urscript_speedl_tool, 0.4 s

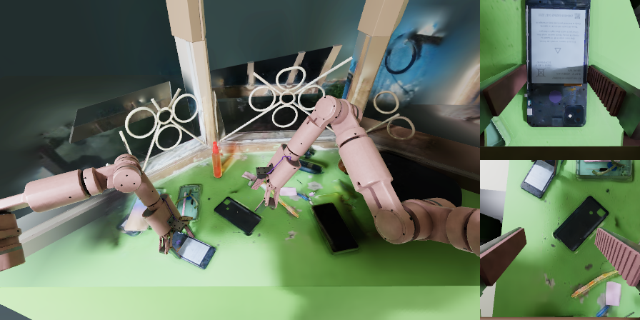R 45 538 435, -44 90 -3, -9 0 100, 80. L -176 689 371, 32 94 -14, -42 0 -91, 72. Base. Camera 699, 0 66 75, 100 0 0

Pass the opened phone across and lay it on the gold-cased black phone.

speedl(in_tool([0.018, -0.007, 0.026, 0.00, 0.01, 0.00]), a=5) # right
rq_move(0) # right
speedl(in_tool([0.003, 0.012, -0.011, -0.03, -0.01, 0.01]), a=5) # left
rq_move(161) # left
set_base([0.000, 0.000, 0.000])
